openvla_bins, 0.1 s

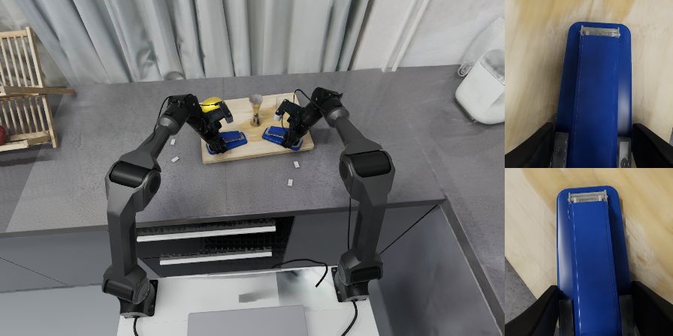R 120 -101 969, -35 39 85, 45 -73 52, 56. L -107 -84 959, 35 38 86, 40 77 -50, 56. Camera 781, -1 -56 -83

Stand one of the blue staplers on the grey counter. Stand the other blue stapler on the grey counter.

131 128 124 127 135 137 38 125 129 124 126 121 118 38
